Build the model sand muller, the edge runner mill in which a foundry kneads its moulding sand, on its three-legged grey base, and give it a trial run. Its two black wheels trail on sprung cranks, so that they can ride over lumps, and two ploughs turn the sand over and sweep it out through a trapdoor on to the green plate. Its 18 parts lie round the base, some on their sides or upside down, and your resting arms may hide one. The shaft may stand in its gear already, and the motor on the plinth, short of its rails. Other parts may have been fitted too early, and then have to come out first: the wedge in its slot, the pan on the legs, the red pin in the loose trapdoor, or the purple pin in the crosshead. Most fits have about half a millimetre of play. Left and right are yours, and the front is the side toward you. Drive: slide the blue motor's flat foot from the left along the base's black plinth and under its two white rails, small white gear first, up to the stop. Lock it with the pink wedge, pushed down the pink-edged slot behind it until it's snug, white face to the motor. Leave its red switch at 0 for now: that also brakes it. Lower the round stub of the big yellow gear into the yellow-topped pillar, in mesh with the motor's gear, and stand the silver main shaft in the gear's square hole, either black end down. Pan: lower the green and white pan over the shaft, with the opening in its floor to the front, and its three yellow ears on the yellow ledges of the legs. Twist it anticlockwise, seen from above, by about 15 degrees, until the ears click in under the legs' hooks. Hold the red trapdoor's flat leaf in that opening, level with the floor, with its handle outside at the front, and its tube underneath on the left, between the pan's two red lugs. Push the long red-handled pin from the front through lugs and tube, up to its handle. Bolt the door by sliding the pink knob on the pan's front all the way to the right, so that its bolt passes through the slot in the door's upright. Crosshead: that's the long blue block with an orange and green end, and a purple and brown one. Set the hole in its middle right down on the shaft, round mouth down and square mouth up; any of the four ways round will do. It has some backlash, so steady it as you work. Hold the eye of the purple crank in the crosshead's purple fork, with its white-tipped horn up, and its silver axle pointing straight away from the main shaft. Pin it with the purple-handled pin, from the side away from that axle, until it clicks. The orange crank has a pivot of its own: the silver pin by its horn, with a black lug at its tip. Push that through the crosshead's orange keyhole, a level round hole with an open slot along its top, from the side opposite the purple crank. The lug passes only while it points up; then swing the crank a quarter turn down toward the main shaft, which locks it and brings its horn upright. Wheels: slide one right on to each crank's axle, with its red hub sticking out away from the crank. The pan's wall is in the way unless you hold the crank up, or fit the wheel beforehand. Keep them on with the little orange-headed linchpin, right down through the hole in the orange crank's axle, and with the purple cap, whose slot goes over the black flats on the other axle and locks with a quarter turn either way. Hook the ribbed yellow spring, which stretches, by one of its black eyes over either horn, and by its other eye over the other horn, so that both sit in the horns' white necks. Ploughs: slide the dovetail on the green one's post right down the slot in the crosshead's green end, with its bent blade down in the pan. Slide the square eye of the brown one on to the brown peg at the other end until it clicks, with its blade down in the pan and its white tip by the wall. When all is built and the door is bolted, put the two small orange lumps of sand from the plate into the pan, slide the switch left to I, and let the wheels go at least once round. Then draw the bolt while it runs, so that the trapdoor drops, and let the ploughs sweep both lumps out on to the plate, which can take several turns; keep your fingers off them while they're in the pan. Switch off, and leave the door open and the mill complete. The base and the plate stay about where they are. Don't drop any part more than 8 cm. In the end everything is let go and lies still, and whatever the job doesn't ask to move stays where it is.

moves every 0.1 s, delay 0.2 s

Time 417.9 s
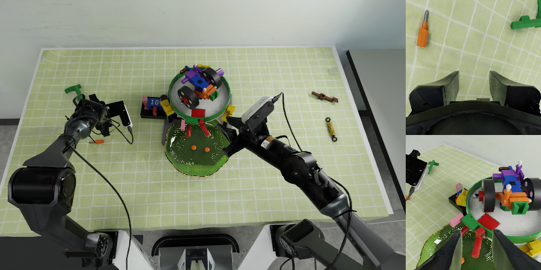C566 R519644323438544565572500569026 L415696352475590536468457585039

L493509473477510501500
L496508474478510499500
L497506482484507499500
L497508487489505499500
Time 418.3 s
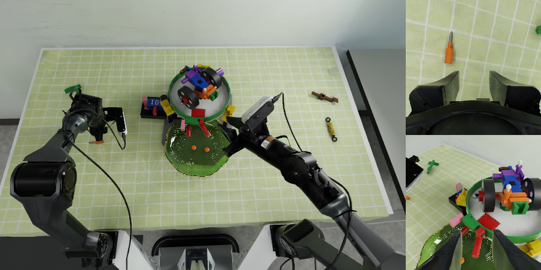C566 R519644323438544565572500569026 L413699344476596515478480596039

L496510491492503499500
L496511493494502499500
L496511493494502499500
L496510493495501500500
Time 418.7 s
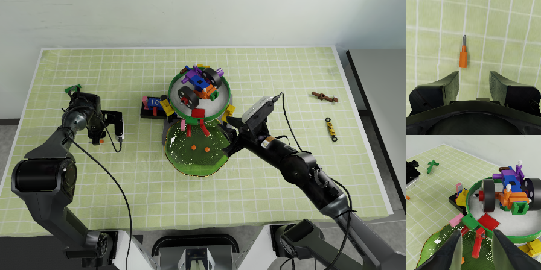C566 R519644323438544565572500569026 L413701339479598505484492598039

L496510492495501500500
L496510491494501500500
L496510491494501500500
L496508492495500500500
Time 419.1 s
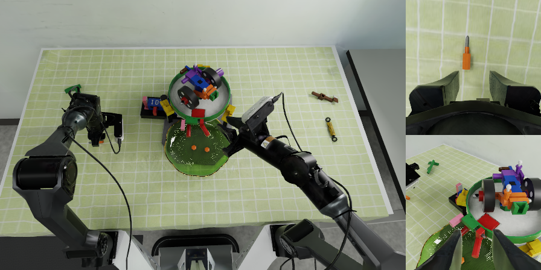C566 R519644323438544565572500569026 L413703338480598502487495599039

L497506494497500500500
L497505495
L497504496
L497504497
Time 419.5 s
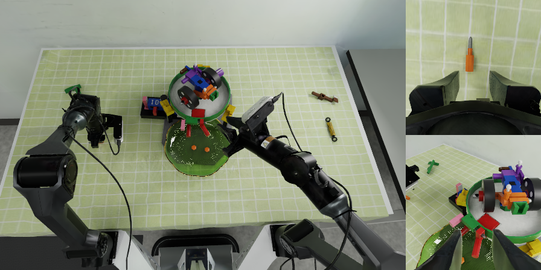C566 R519644323438544565572500569026 L412705337480598500488498599039

L497503497
L498503497
L499503498
L499502498
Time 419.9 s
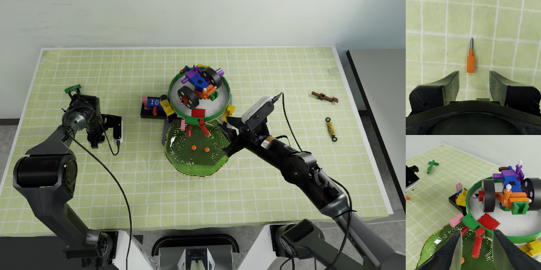C566 R519644323438544565572500569026 L412705337480598499487498599039

hold
hold
hold
hold
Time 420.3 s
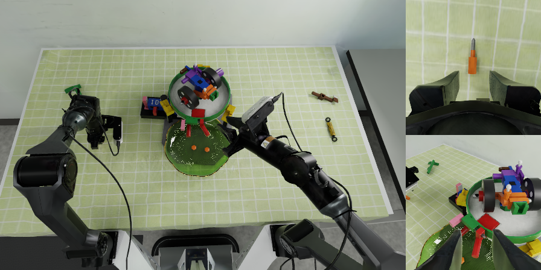C566 R519644323438544565572500569026 L412706336480598498487499599039

L499502500
L498505500
L498508500
L498509501
L498508503
L498505504
L498502505
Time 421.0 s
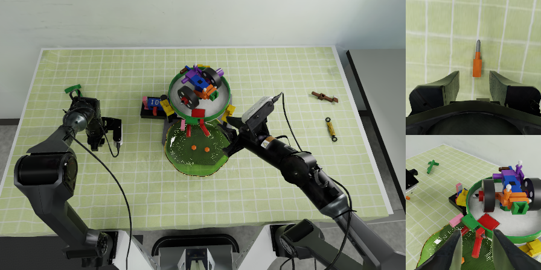C566 R519644323438544565572500569026 L411708334480598495487502599039

L499501505
L499500504
L499500504
L499500504
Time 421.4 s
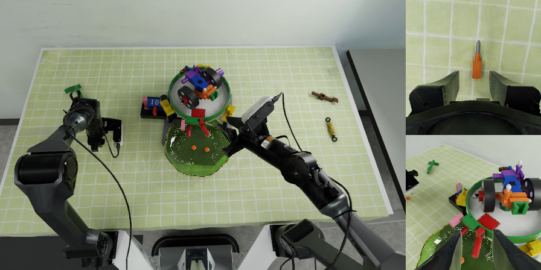C566 R519644323438544565572500569026 L411709335480598496487502599039

L500500503
L500500502
hold
L500503501500499500500
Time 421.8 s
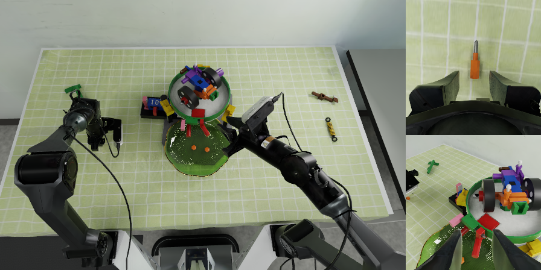C566 R519644323438544565572500569026 L411709335480598497487500599039

L499506500
L499506500
L498507500
L498508500
